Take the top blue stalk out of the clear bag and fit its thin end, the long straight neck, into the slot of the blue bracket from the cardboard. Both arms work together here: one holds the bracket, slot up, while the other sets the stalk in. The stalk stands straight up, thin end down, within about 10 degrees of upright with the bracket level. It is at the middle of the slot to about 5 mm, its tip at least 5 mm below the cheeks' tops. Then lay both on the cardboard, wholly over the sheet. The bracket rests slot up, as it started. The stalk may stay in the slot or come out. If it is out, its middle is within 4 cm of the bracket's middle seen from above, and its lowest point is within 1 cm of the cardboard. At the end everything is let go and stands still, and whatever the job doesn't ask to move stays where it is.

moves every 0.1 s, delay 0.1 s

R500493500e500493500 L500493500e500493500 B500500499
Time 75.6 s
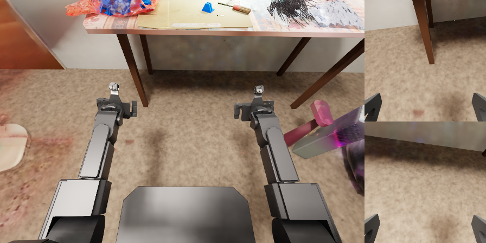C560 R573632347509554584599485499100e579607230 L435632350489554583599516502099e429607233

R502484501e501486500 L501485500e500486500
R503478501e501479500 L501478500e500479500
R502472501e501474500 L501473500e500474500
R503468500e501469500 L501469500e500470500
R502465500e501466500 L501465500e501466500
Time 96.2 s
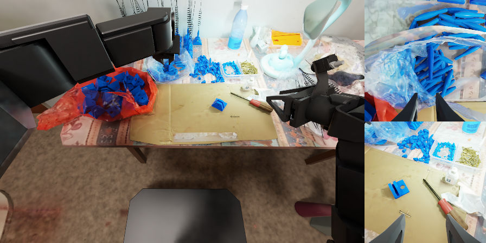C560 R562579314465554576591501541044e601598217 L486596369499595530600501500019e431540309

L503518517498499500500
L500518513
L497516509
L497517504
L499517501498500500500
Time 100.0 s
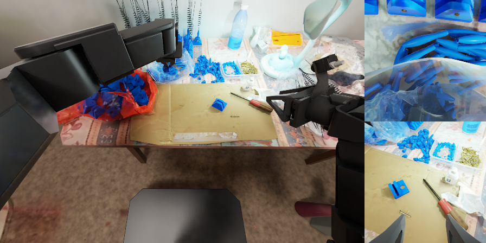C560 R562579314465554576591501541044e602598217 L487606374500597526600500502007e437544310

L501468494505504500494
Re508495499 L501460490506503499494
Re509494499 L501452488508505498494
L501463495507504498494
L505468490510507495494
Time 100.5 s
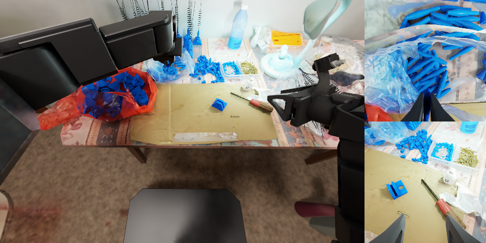C560 R563579315466554577592500540044e603597217 L488596367503596529600497498007e427542308

L507468483514510491494
L506466476516512489494
L506472472515512489494
R499501500500498500500e510493499 L510471472515513489494
R499502499500496499500e514490499 L509469473516512489494
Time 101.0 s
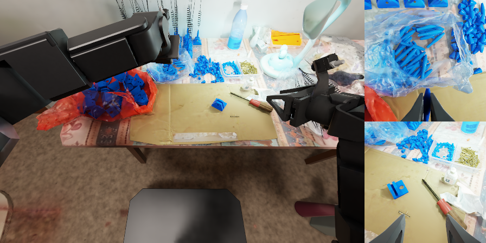C560 R561578315464553576591501542044e605596218 L492585355528583549595482476007e413548299

R501505499499494497500 L507469473516511489494
R500507499498494499500 L506470472515511490494
R502510500497494499500 L506470473515511490494
R502509500498493498500 L505470474515511489494
R502510500498492498500 L504473475515511489494e479515474
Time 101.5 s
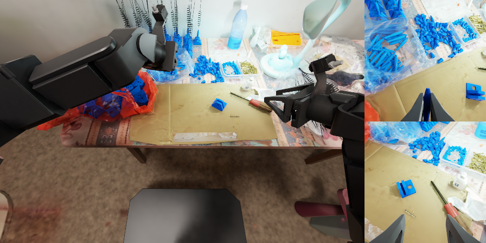C560 R559579314455554571585500553044e610592218 L496575343551564558585474455007e403555290

R502510501498492499500 L503475476515510490494
R503510502497493498500 L503477479515509490494
R502509502497493498500 L503478480515510490494
R501507502498492498500 L502481484515509490494
R502505503499492499500 L501485486514509491494
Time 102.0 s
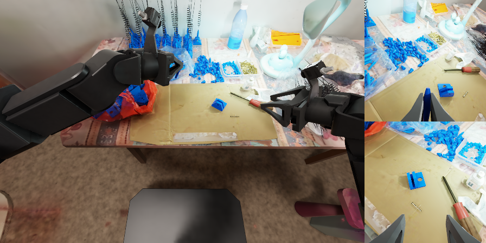C560 R557583312443557560573501568044e617587219 L500568330575535557566472430007e394562277

R503503505500492499500 L502487487514509491494
R503505504499492498500 L500488490514508491494
R502505505499493498500 L500490492514508491494
R501506506499493499500 L498493496514507492494
R496511508500493500500 L498494497513507492494
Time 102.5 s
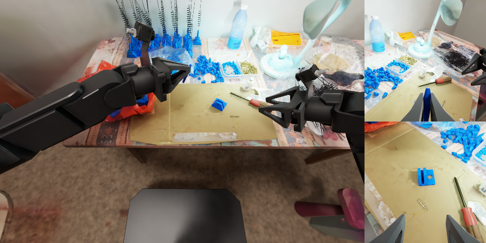C560 R556586311435558550562501579044e620584223 L504562321588507546547479414007e391564271

R493516512500494500500 L499494496513507492494e498505493
R491518514 L499496497512506493494e500505495
R491516514501500501500 L499496499510505494494
R488512511 L501495500509504496494
R494508508 L501496503505502498494
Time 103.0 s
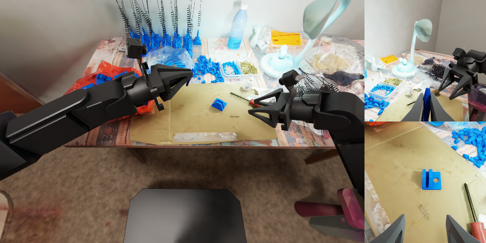C560 R551594315432557546556501583044e618586227 L505561316594487533532491406007e390566268

R496504508 L502496502504502498494
R496504509501501501500 L502494500506503497494
R494505508 L502495500506502497494
R495506507 L502495501505501497494
R495505508501501501500 L502496500505502498494
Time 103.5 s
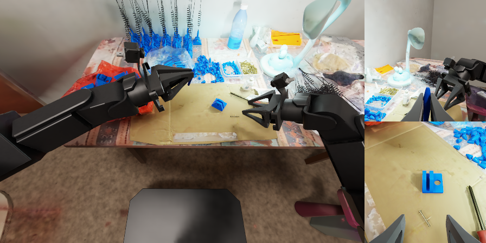C560 R549596317431556546556501583044e615588228 L506559315594480528528495404007e391567268

R495505508 L502496500505503498494
R495505507 L501496502504502498494
R497503506 L501496504503500499494
R499500506 L501495504
R500499505 L501495503
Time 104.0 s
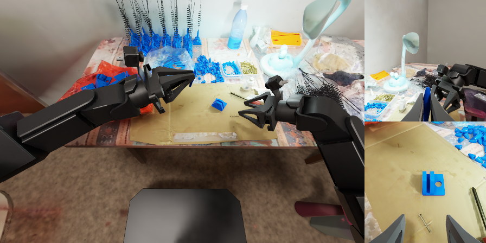C560 R547598318431555547557501582044e613590228 L506559313594476524524498403007e391568268

R500499505 L501495503
R500499505 L501496503
R500499505 L500496503
R499499503 L500497502
L500497502
L500497501
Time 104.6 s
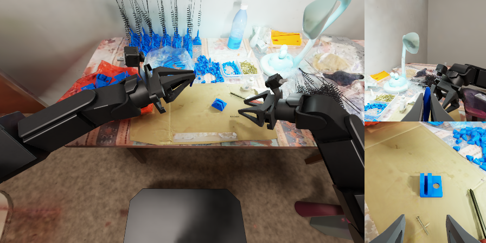C560 R547598319431555547557501582044e613590229 L506559314594476524524498403007e392568269

L500498501
hold
hold
R492505506
R484510512
R477512514500499502500
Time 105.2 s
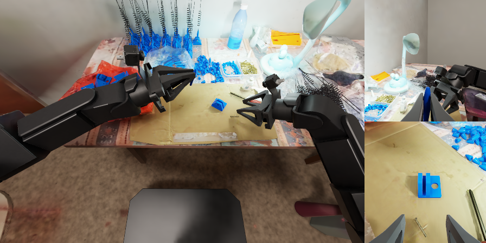C560 R545600321432555548557500582044e611591231 L506559314594476524525499403007e392568269

R480511513
R488509509
R490507507
R491507506
R491506505
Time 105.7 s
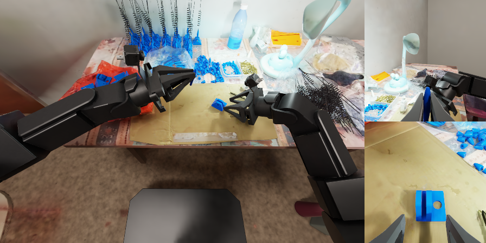C560 R537605326431554548557500582044e604595237 L506559314594476524525499403007e392568269

R493504505
R495504504
R495503504
R494504503
R494503503
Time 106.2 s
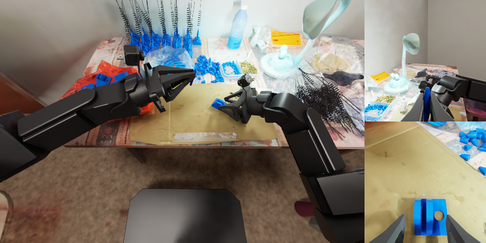C560 R534606328431555548557500582044e602596239 L506559314594476524525499403007e392568269

R496502502
hold
hold
hold
hold
R500499500500500500460
